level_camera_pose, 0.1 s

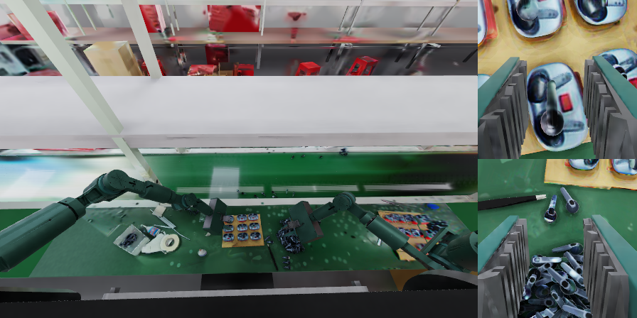R 228 810 233, -50 86 -8, -17 0 99, 25. L -47 883 285, 50 87 -7, -14 0 -99, 25. Base. Camera 953, 1 76 64, 100 -1 0
R557702308450586492483500599025 L488721321550587493486500401025 B500500500

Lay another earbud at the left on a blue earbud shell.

L487721321549587492486500401025
